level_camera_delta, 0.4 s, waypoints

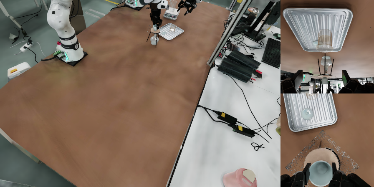R 183 705 1196, 18 98 12, 54 0 -84, 44. L 433 697 1435, -55 61 -57, 71 0 -70, 80. Camera 869, 6 82 58, 100 -7 0

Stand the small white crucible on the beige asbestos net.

R502508502501500498467 L500500500500500500499
